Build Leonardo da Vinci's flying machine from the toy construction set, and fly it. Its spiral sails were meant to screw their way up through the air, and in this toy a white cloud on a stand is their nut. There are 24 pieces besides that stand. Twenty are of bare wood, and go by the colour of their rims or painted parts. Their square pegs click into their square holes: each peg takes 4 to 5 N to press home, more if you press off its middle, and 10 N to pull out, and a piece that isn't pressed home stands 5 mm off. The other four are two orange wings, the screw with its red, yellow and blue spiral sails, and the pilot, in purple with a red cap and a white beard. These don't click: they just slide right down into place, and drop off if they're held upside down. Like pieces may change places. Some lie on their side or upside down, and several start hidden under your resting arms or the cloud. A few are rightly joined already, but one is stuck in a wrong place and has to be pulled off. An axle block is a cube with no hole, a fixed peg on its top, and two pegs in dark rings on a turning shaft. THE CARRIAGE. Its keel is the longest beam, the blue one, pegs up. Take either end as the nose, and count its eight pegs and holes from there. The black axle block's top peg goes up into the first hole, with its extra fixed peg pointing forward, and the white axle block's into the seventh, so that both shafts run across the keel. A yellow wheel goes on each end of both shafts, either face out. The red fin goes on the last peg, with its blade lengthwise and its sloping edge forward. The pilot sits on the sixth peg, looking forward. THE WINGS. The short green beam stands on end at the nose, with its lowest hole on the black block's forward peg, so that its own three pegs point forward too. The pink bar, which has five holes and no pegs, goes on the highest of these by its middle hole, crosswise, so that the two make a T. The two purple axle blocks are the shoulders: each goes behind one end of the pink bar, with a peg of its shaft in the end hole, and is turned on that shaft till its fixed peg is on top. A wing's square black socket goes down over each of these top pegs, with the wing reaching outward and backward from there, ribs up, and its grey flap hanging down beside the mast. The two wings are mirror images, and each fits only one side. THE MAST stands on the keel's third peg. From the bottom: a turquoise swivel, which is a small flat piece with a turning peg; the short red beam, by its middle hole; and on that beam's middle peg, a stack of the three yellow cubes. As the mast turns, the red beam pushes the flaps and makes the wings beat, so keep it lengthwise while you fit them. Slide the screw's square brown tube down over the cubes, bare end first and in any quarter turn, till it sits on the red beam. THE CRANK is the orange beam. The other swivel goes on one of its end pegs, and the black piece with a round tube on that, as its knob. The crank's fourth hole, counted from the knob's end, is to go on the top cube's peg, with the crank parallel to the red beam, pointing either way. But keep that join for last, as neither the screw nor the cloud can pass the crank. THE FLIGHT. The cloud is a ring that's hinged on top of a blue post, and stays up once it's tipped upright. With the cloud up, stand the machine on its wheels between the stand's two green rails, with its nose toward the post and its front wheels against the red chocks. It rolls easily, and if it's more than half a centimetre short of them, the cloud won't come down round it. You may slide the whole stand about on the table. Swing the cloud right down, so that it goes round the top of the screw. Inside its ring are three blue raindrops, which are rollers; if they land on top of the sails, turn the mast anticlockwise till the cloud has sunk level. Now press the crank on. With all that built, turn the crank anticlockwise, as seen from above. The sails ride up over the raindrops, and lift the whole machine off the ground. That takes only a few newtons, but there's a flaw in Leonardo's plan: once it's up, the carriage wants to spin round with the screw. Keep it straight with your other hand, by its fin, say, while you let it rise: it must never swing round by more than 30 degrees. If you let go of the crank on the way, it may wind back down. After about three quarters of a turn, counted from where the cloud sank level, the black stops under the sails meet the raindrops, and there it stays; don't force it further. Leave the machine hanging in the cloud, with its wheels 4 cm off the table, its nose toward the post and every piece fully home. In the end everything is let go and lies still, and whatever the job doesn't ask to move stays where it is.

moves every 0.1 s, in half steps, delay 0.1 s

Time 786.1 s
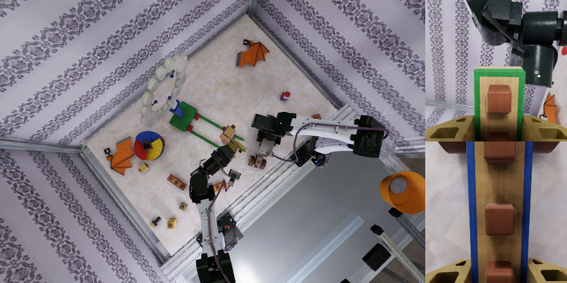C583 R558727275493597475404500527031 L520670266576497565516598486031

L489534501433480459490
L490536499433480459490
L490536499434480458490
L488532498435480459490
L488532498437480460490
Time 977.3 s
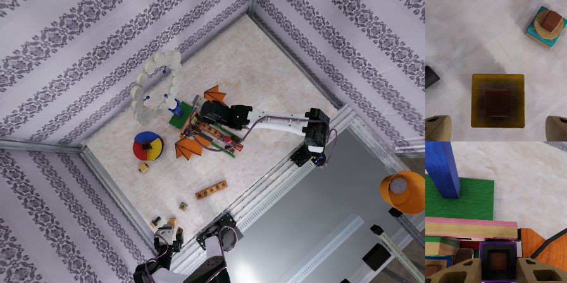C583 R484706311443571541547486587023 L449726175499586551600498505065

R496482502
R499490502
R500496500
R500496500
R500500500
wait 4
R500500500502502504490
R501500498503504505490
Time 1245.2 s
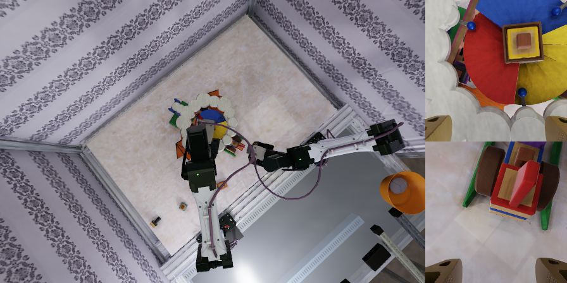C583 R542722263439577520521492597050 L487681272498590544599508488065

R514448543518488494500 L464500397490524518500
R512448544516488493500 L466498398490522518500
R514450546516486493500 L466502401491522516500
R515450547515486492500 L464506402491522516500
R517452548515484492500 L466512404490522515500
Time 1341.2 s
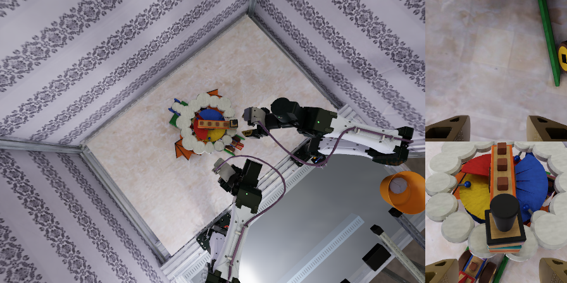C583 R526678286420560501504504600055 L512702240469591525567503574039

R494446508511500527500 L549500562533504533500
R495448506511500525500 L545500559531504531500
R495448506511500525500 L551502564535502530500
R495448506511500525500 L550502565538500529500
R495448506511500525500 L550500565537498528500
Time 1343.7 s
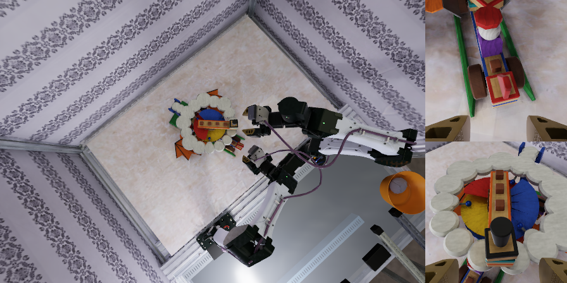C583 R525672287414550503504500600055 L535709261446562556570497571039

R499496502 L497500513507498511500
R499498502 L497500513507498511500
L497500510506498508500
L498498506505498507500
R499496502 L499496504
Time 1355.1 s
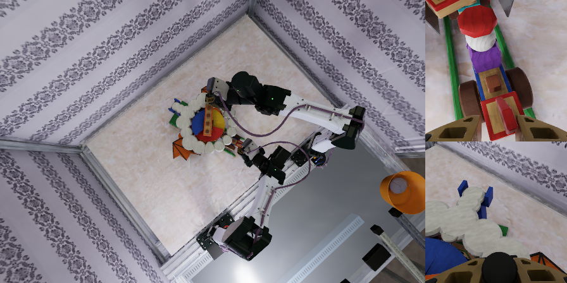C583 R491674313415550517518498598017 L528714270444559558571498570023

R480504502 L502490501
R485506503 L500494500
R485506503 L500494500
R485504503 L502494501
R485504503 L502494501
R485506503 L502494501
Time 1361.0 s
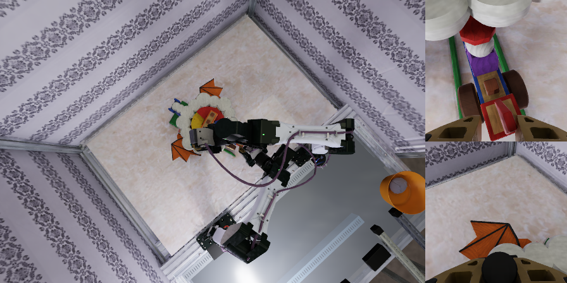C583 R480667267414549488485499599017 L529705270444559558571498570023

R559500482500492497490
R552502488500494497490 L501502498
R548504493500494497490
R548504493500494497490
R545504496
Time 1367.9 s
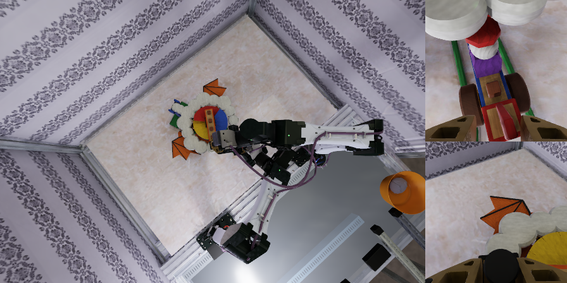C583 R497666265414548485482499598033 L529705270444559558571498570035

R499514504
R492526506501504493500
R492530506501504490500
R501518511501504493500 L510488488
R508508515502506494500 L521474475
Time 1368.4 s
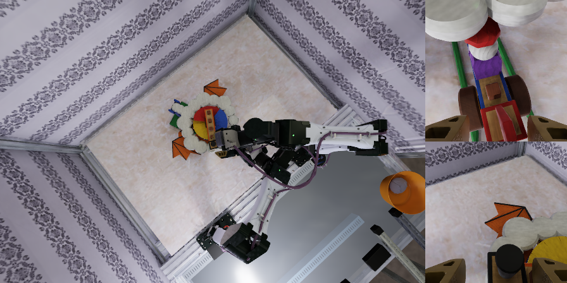C583 R498663265413546483480499598045 L529705270444559558571498570040

R526492516502506494500 L534454463
R539480519502506494500 L540438453500500500500
R542478522502504491500 L530440452
R539482522502506491500 L516448453496494505500
R526492519503504490500 L497468463493494505500
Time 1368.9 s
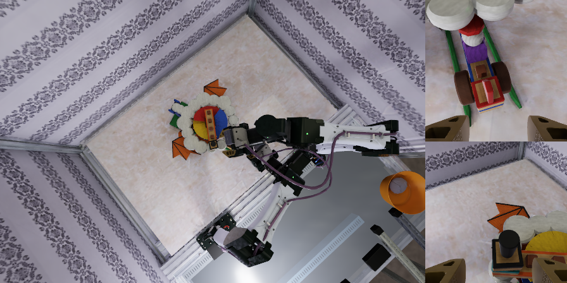C583 R506656266412545483480499598045 L539696264447559561573495568040

R517500514503504490500 L487484476495494506500
R508502515502504491500 L483498483494494508500
R506504515502506491500 L486498488495496506500
R501504517502506494500 L489498491496498505500
R497504516502506494500 L491498492
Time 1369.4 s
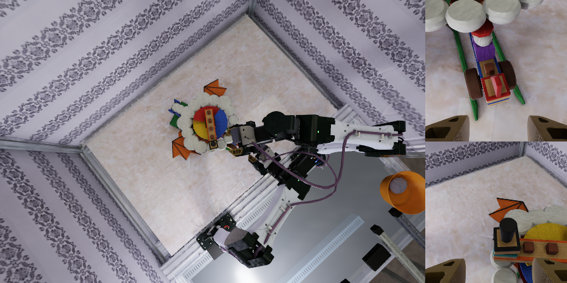C583 R510655266413547482480500598045 L538694262445559559572496570040

R493504515504506495500 L492498494
R491506514502506494500 L492498494
R491506514504506495500 L492498494
R491506514503506497500 L492498494
R488506514503506497500 L492498494
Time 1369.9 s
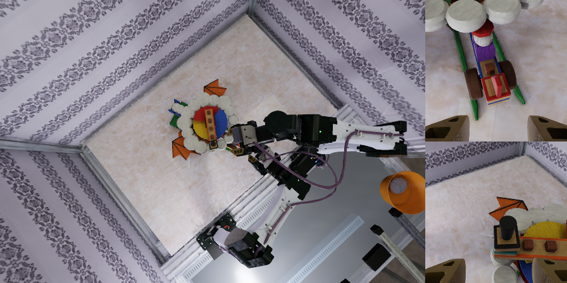C583 R510654266413547482480499598045 L538694262445559559572496570040

R488506514503506497500 L492498494
R488508514501506496500 L494498495
R488508514503506497500 L495498496
R488508514503506497500
R488508514503506497500
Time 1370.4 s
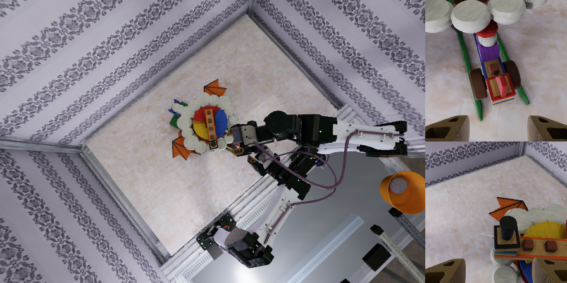C583 R511654266413547482480499598045 L538694261444559558571498570040

R488508514503506497500
R488508514504506495500
R488508514503506497500
R488508514501506496500
R490512512502506494500
R490512512502506494500
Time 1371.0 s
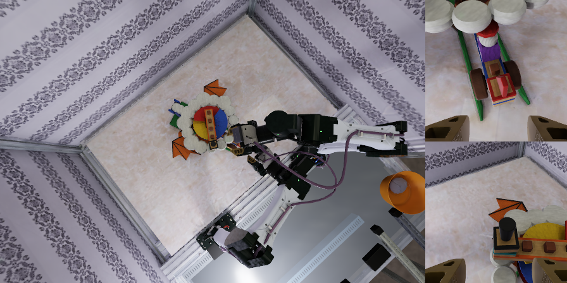C583 R510653266413546482480499598045 L537694261444559558571498570040

R490512512502506494500
R490514512502506494500
R490516512502504494500
R490516512502506494500
R488516511502504494500
R489516509502504494500
R489516509502504494500
R489516509502504494500
R489516509502504494500
R489516509502506494500
R489516509502506494500
R491514508501504496500
R492512506501504496500
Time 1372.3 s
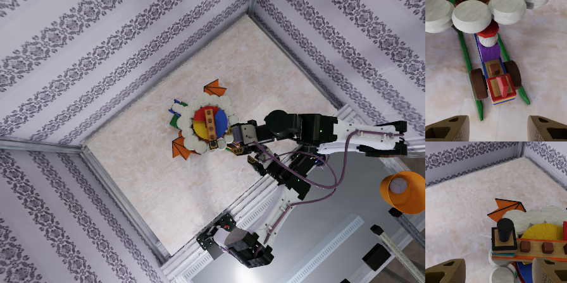C583 R510653267413547483480499598045 L537694261444559558571498570040

R492512506
R492512506
R492512506
R492512506
R493512505
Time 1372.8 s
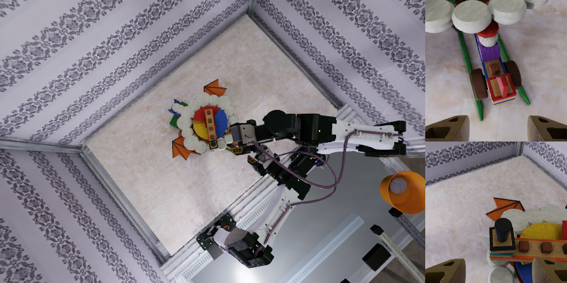C583 R510654267413547484481499598045 L537694261444559558571498570040

done
